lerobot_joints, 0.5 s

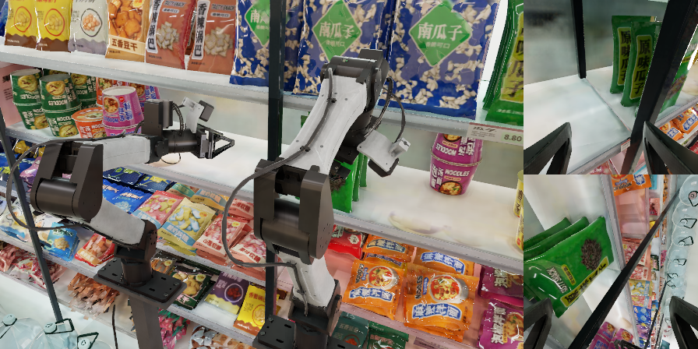R joints -2 62 87 -81 -13 99, 226 -184 237, 54 20 -82, -84 20 -51, 98. L joints 11 49 31 5 43 5, 309 157 180, 84 -52 -18, -52 -85 6, 60. Camera -536 -372 605, 79 39 -47, 44 -90 0
{"right_j1.pos": -2.5, "right_j2.pos": 62.2, "right_j3.pos": 86.8, "right_j4.pos": -81.5, "right_j5.pos": -12.7, "right_j6.pos": 99.4, "right_grip.pos": 100, "left_j1.pos": 11.3, "left_j2.pos": 49.2, "left_j3.pos": 31.1, "left_j4.pos": 4.6, "left_j5.pos": 42.5, "left_j6.pos": 5.5, "left_grip.pos": 61}

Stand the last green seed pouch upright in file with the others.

{"done": true}
